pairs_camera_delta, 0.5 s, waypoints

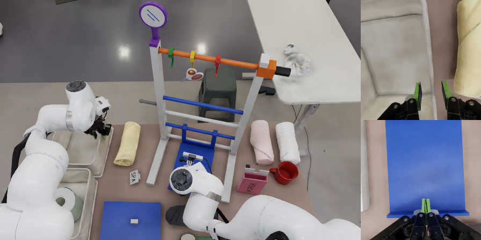R 32 269 1188, 9 24 97, 97 20 -13, 0. L -364 75 1249, 0 56 83, 100 6 -5, 38. Camera 1233, 0 -55 -84

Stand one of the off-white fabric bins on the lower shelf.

R: rotation rx=-0.1 ry=+0.1 rz=-0.1 | L: position x=+1 y=+11 z=+18 rotation rx=+0.2 ry=+0.0 rz=-0.1 grip=-1
